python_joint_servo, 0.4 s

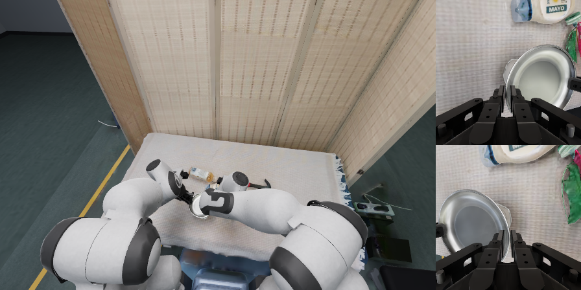R joints 21 -4 19 -154 47 160 -39, 345 38 122, 5 33 -94, -14 -93 -34, 9. L joints 15 -11 -20 -158 -38 140 -10, 364 176 122, -5 -33 -94, -13 -93 34, 8. Camera -59 -11 1091, 64 4 -76, 5 -100 -1
right.servo_j([0.367, -0.065, 0.336, -2.696, 0.815, 2.792, -0.684])
right.gripper.move(0.009)
left.servo_j([0.267, -0.192, -0.350, -2.761, -0.666, 2.441, -0.183])
left.gripper.move(0.008)

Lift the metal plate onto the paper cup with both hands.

right.servo_j([0.375, -0.033, 0.336, -2.693, 0.855, 2.825, -0.725])
right.gripper.move(0.000)
left.servo_j([0.262, -0.155, -0.351, -2.762, -0.685, 2.477, -0.159])
left.gripper.move(0.000)
